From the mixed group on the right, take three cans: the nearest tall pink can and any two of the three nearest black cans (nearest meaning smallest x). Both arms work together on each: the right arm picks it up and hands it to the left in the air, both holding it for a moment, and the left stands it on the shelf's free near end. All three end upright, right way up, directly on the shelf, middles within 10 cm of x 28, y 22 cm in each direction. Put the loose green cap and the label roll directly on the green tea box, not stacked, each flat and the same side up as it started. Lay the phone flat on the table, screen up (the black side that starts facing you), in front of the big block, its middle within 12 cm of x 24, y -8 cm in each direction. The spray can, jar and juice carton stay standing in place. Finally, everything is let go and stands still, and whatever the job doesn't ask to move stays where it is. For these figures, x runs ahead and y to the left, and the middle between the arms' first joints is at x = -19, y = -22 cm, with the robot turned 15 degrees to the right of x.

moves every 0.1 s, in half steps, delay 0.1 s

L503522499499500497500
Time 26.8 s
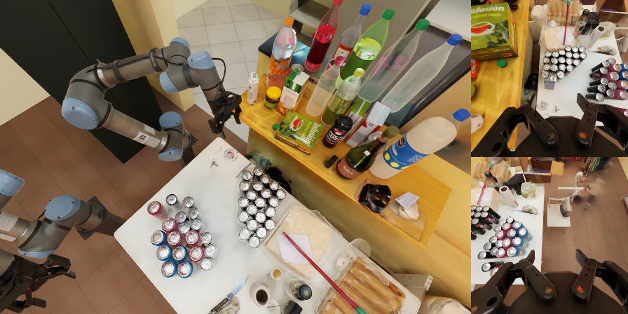C563 R374691237537587467434500425087 L500693375534589468434498425087

L507542498497502497500
L513588494494504493500
L517616494493506491500
L521646491492506488500
L523652491492506488500
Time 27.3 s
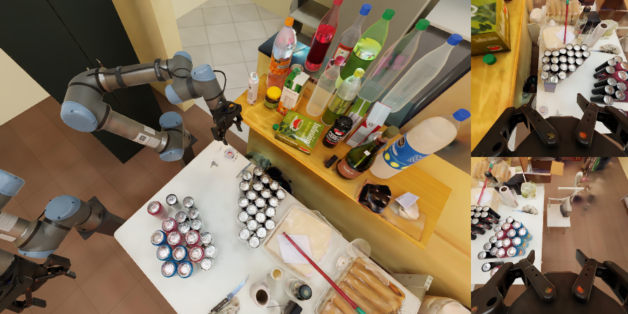C563 R374691237537587467434500425087 L503712374538585464432499427087

L523656490490506488500
L523656491489508489500
L523654491489508489500
L523652491491508490500
L518632492491506490500
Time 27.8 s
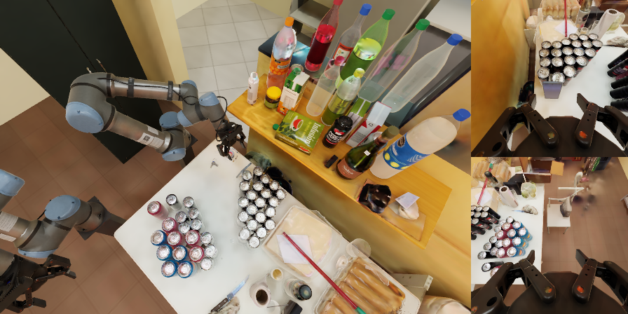C563 R374691237537587467434500425087 L508747372543578455428500431087

L515614493492504493500
L510580495493502495500
L508560497
L503528499
L500512500
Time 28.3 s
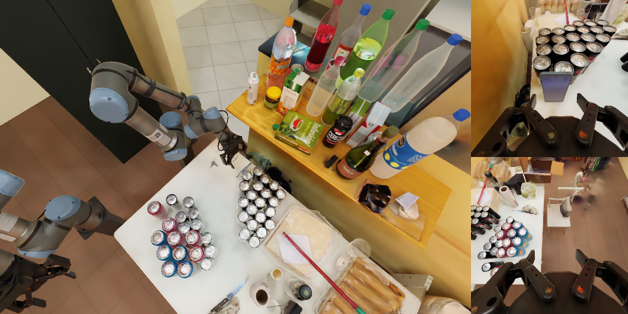C563 R374691237537587467434500425087 L511765371545574451427500432087

hold
hold
hold
hold
L505514491
L512526485
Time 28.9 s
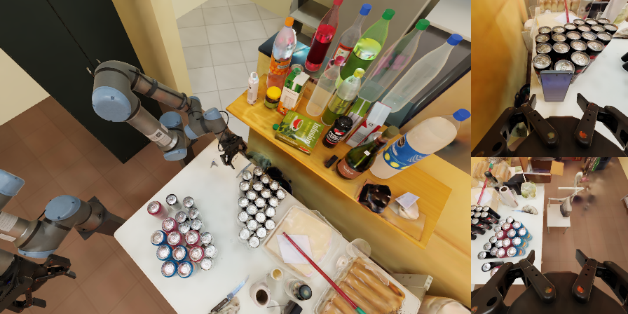C563 R374691237537587467434500425087 L511765371545574451427500432087

L520542475
L523546472
L522542476
L522530483
L514512492
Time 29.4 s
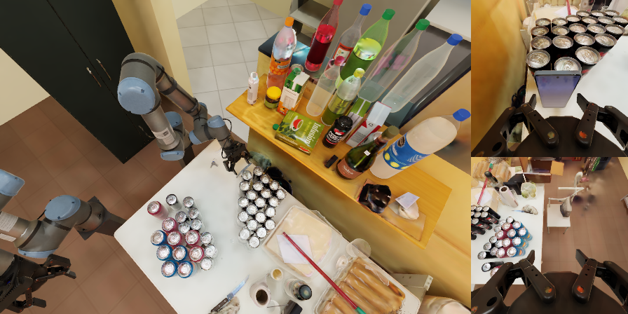C563 R374691237537587467434500425087 L515774366545575451427499432087

L508504495
L504496500
L504498500
L504496501
L506496502
L504498501
hold
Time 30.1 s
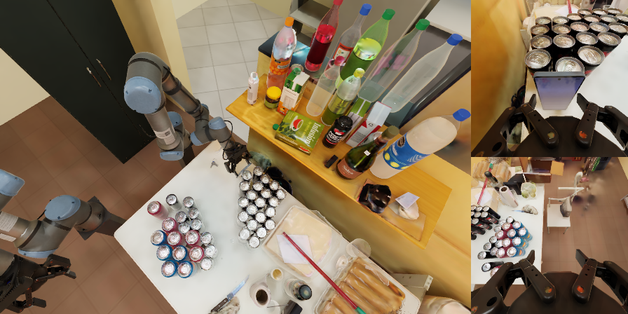C563 R374691237537587467434500425087 L516775365545574451427500432087

hold
hold
hold
L500500500501500498460
L500500500501500498460
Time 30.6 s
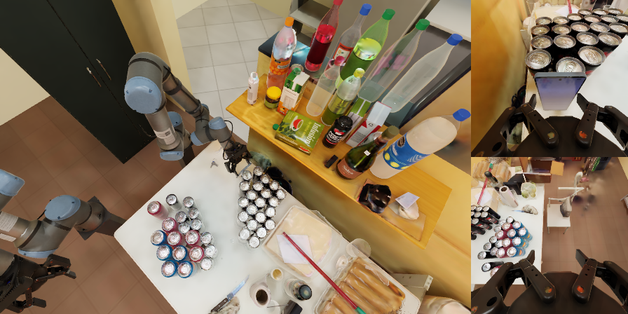C563 R374691237537587467434500425087 L516775365545574451427500432087

L500500500500500500460
L496504499499500502460
L485490507501500503460
L475476514503500503460
L447476510519496518490
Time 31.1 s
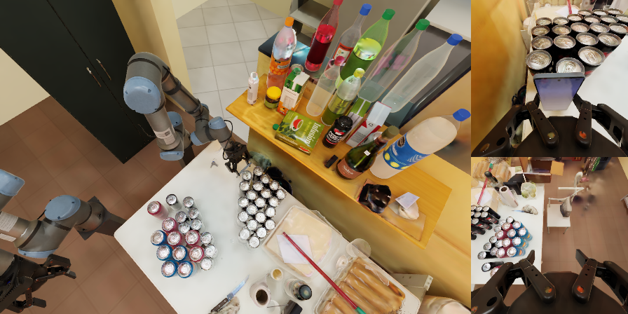C563 R374691237537587467434500425087 L514773366545575451427500432074

L429488496534494530490
L411500481546492543490
L410504479549492546490
L407508475550492549490
L407508475548492548490
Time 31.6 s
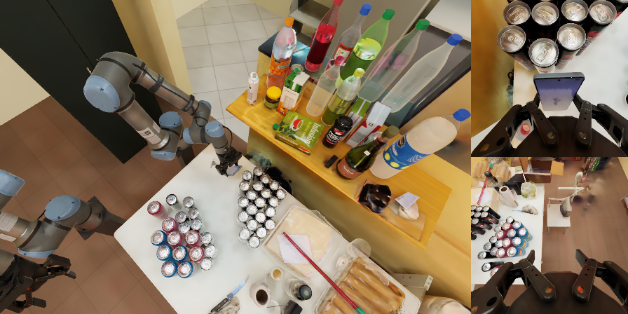C563 R374691237537587467434500425087 L495773364518597482431500428074

L406516477547492550490
L406520477547492550490
L403530478547492552490
L403536478547492552490
L409544480541492550490
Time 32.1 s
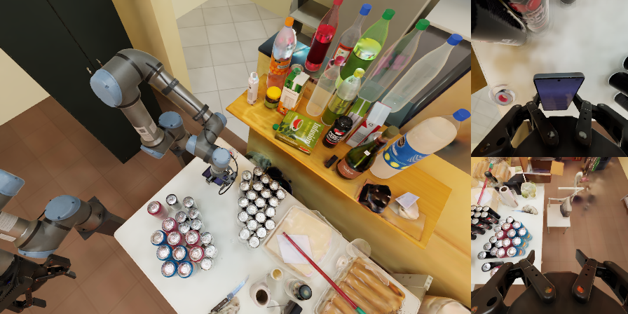C563 R374691237537587467434500425087 L473779359478596518436500423074

L415548483538494546490
L437556487526496533490
L457558488519498522490
L485550494507498509490
L496538494
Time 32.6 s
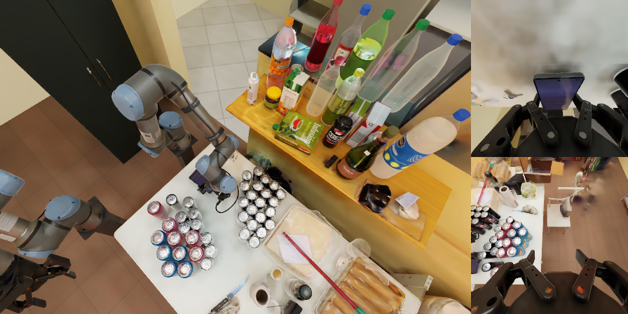C563 R374691237537587467434500425087 L459790357454581536438500422074

L503520497
L498512499
hold
hold
hold
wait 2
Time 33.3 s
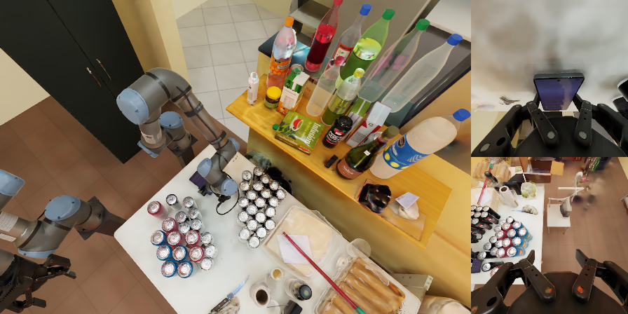C563 R374691237537587467434500425087 L459793356454582535438500421074

L499500502500500500514
L499500502500500500514
L500480500500500500514
L502462501500500500510
L513430511495492492500
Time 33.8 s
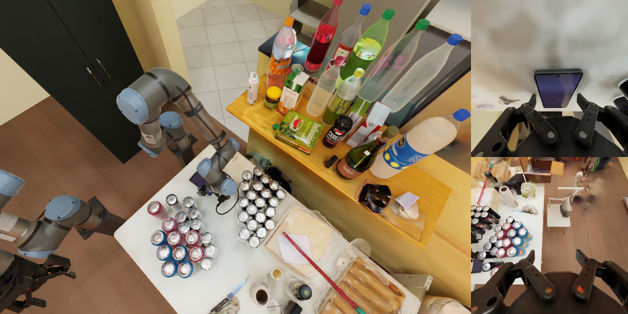C563 R374691237537587467434500425087 L459790357454581536438500421087

L526414521489484483500
L544438542482470470479
L553476558478462462479
L564506573477454453480
L569504577478454451500
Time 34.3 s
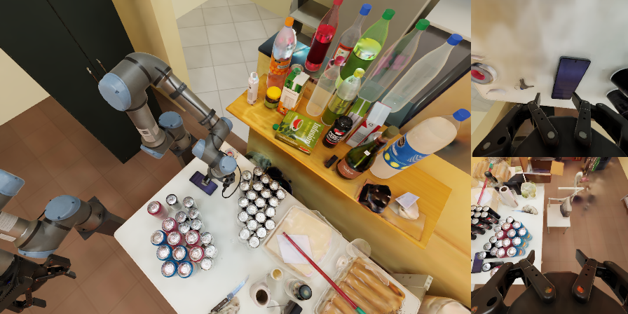C563 R374691237537587467434500425087 L468780366468594515458501409066

L576508587482454451500
L583508596485454449500
L588510602492458454500
L589508604495462457500
L577508591498470467500
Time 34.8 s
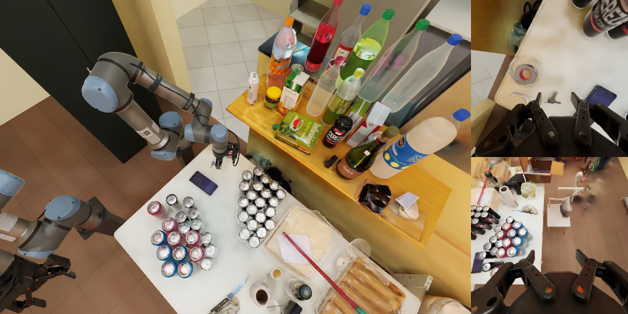C563 R374691237537587467434500425087 L487782387503600500491500400066

L565506578498476471500
L542504552500486483500
L531504537501490487500
L514502518500496496500
L505502508
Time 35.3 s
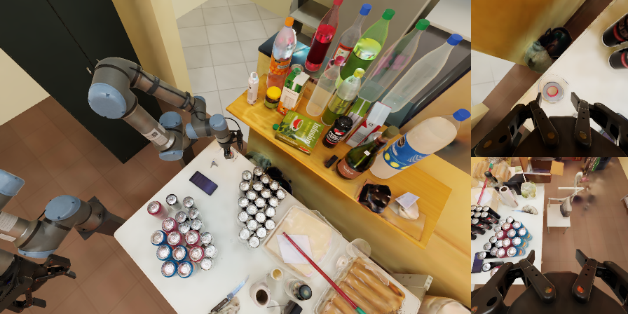C563 R374691237537587467434500425087 L497783400517598501504500400066

hold
hold
hold
L502510501
L501522503
L500536504
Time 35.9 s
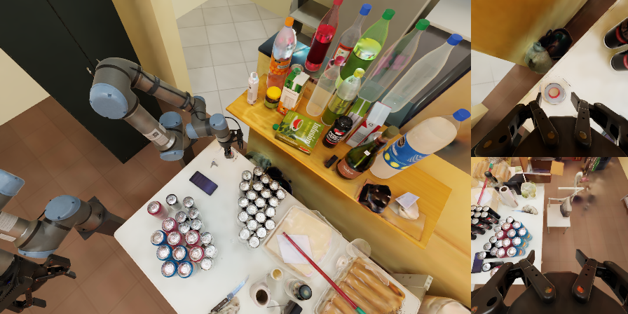C563 R374691237537587467434500425087 L497785400517598500503500400066

L499542504
L499538504
L499530502
L499514502
L500508500
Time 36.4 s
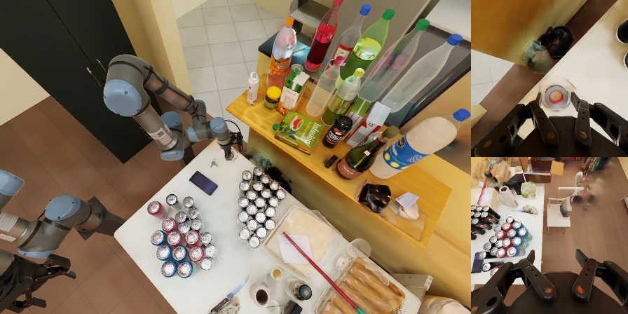C563 R374691237537587467434500425087 L497792400517598500503500400066

hold
hold
hold
hold
L500500500502500501460
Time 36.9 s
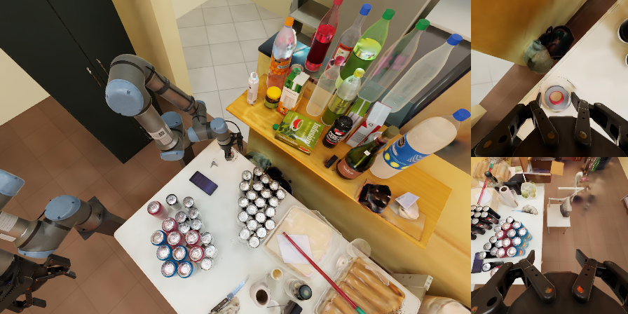C563 R374691237537587467434500425087 L497792400517598500503500400066

L500500500502500501460
L500500500501500498460
L504498501501500498460
L503480499501500498460
L499460497500500500460
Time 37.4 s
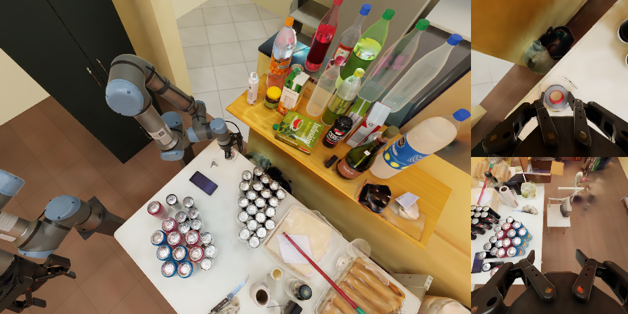C563 R374691237537587467434500425087 L496792400517599501503501400051

L496420477
L489398455
L481380426
L477380414
L480374411
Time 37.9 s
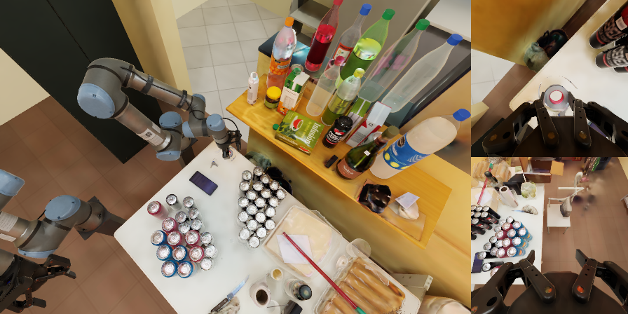C563 R374691237537587467434500425087 L493771389517598501503500400051

L486370420
L497360435500502500490
L502356443
L512350457500504500490
L518350464501504498490
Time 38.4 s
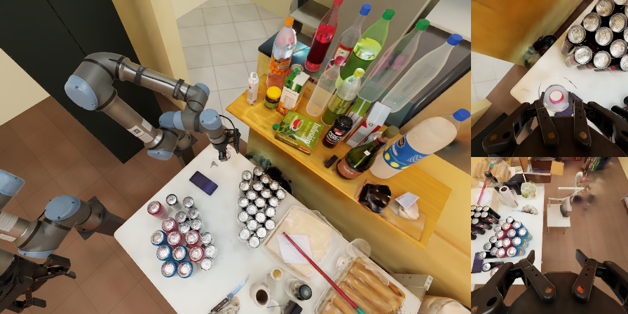C563 R374691237537587467434500425087 L491740375517599501502500400051

L527350474501506498490
L533350474
L543354478500506500490
L551356479500506500490
L567364482500508500490
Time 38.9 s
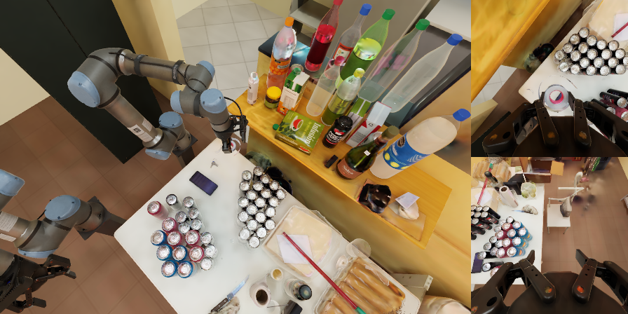C563 R374691237537587467434500425087 L499707369517599500498501400051

L578368485500506500490
R504504517503498503500 L601386493500506500490
R509508531506498507500 L614400498500506500490
R520518565512496513500 L634432508498506499490
R527524587516496519500 L641452511498506499490
